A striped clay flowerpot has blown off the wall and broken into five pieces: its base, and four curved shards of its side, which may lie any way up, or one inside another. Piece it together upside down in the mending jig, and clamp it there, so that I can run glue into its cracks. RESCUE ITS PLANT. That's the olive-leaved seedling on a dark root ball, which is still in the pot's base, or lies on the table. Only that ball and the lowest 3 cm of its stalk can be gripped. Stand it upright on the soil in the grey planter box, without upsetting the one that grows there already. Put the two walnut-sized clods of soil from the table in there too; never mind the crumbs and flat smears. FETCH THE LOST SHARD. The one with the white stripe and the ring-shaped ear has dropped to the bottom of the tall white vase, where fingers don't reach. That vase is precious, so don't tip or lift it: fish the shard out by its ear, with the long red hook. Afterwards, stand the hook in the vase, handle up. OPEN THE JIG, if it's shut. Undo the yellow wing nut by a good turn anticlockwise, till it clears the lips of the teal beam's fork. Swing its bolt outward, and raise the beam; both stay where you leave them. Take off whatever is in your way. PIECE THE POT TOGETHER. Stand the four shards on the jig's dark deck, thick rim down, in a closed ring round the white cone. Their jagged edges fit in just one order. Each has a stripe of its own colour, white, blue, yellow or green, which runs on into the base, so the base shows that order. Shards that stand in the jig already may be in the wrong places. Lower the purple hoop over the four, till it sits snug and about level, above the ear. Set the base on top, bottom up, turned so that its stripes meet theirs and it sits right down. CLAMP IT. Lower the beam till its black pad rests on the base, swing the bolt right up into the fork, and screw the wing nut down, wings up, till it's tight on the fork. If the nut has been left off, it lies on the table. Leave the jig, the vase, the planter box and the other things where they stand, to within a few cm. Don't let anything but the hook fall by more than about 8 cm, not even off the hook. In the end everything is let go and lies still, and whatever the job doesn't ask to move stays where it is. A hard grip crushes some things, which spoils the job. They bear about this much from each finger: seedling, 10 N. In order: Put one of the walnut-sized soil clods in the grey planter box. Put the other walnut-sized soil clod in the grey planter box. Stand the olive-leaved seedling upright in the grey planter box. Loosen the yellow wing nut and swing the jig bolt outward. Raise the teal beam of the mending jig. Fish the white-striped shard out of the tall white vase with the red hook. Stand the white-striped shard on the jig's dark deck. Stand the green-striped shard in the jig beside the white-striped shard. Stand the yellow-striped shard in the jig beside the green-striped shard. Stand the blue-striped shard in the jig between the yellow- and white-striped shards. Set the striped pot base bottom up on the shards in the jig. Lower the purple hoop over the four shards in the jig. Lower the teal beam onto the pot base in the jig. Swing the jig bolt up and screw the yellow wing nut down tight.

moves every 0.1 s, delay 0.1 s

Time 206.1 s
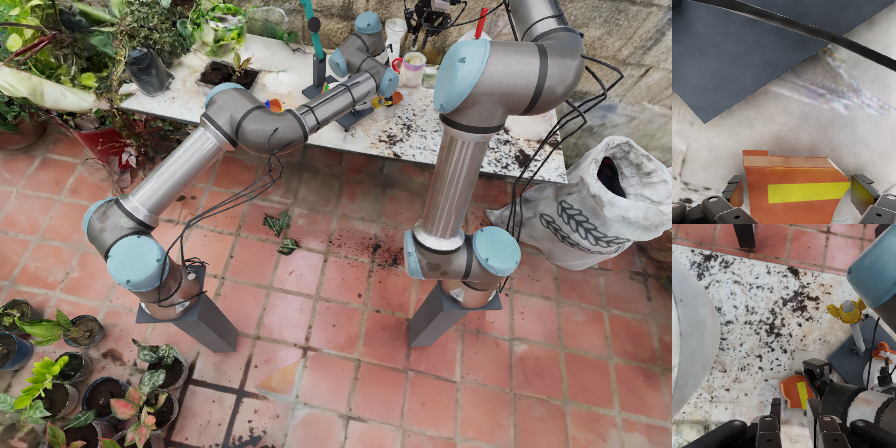C561 R562675498491600498400491502025 L549740513533594506481500598087

L501500500500500499460
hold
L499501500500500500460
L499500500499500500460
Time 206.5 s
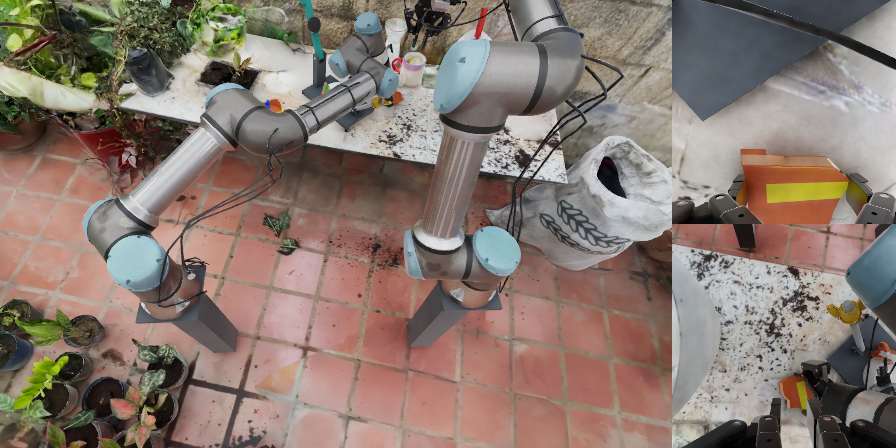C561 R562675498491600498400491502025 L549740513534594506481500598081

L499500500499500500460
hold
hold
hold
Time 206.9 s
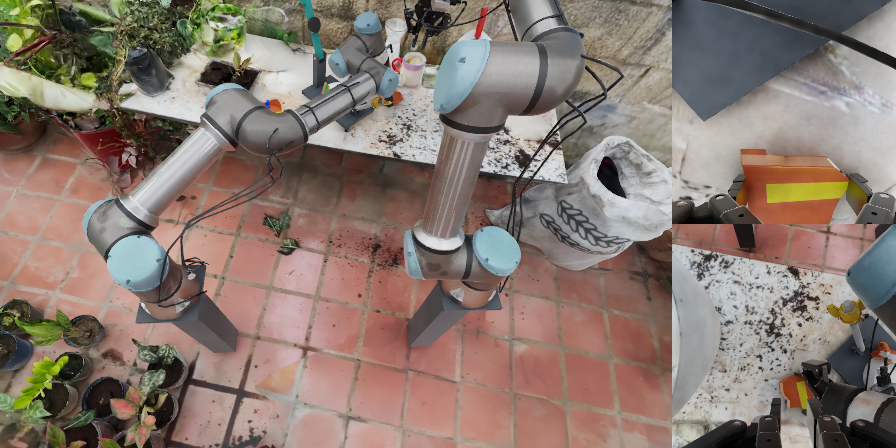C561 R562675498491600498400491502025 L549740513534594506481501598081

hold
hold
hold
hold
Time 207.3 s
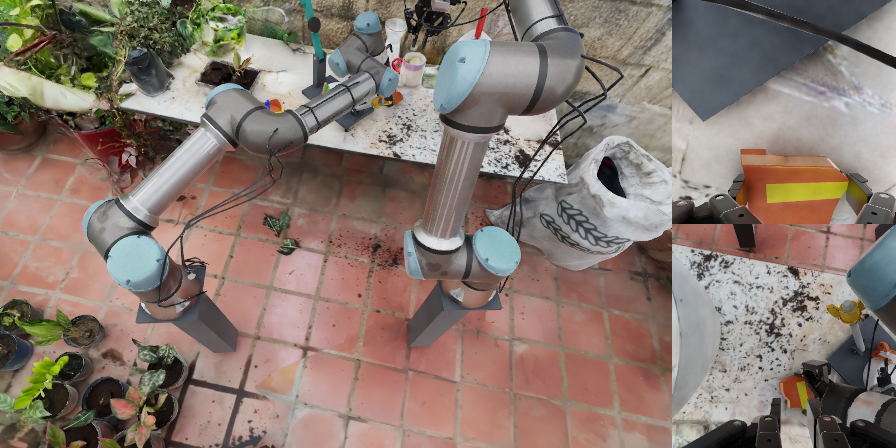C561 R562675498491600498400491502025 L549740513534594506481501598081

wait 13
L499493500
L500486500
L500483500
L500481500
L501484500
L501488500
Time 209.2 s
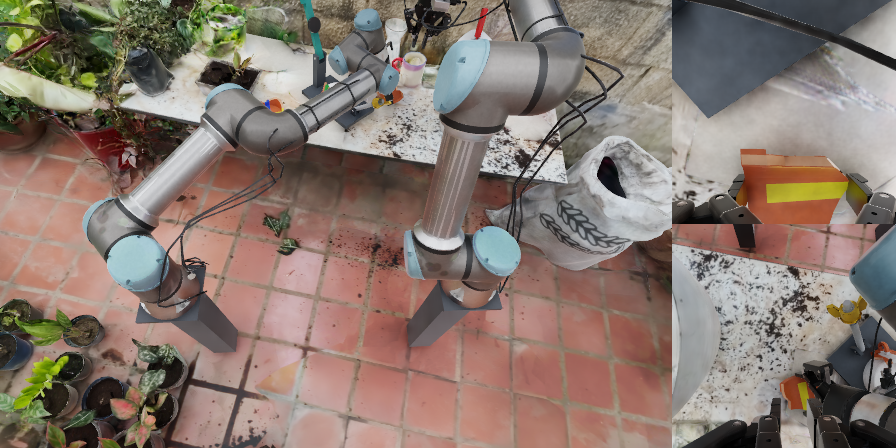C561 R562675498491600498400491502025 L549738513533594505481501598081

L501490501
L501492501
L501493501
L501494501
